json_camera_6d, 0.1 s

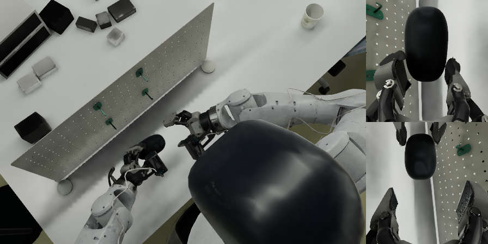R -36 37 1090, -87 31 38, -47 -78 -42, 89. L -127 101 1107, 27 -60 76, 50 76 42, 53. Camera 1248, 0 -29 -96
{"right": {"position": [-0.036, 0.037, 1.090], "rotation": [-0.166, 0.543, -0.823, -0.467, -0.779, -0.420], "gripper": 0.089}, "left": {"position": [-0.127, 0.101, 1.107], "rotation": [0.822, -0.270, -0.502, 0.504, 0.756, 0.418], "gripper": 0.053}}

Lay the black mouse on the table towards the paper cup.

{"right": {"position": [-0.032, 0.036, 1.089], "rotation": [-0.151, 0.561, -0.814, -0.489, -0.758, -0.432], "gripper": 0.089}, "left": {"position": [-0.118, 0.093, 1.104], "rotation": [0.818, -0.265, -0.510, 0.511, 0.742, 0.434], "gripper": 0.038}}
